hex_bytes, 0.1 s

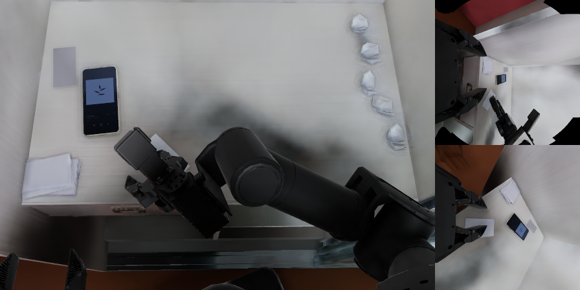R -118 776 221, -45 79 41, 66 -1 75, 52. L -265 706 60, -8 31 95, 100 0 8, 92. Camera 846, 3 94 33, 100 -3 0

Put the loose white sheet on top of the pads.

7E481F7F2800800800975800800800800800800254
